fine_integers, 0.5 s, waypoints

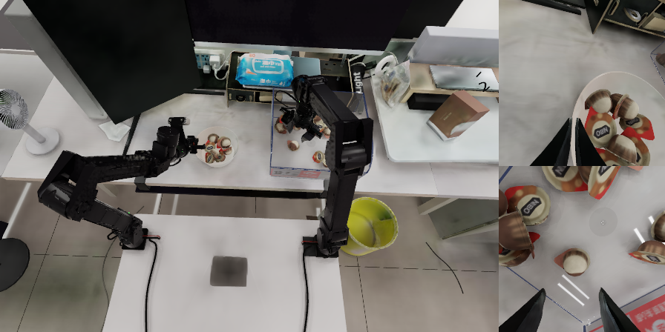R 373 -218 75, -2 0 -100, -65 -76 1, 53. L 346 148 57, 73 -35 -59, -19 -93 32, 5. Camera -177 -49 890, 46 0 -89, 4 -100 2
37280,-21768,7476,29382,-10882,-224,5268,34573,14773,5724,25071,-465,11536,460

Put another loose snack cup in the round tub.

37119,-21730,2256,29359,-10913,-339,5300,34568,14762,5728,25073,-464,11535,0
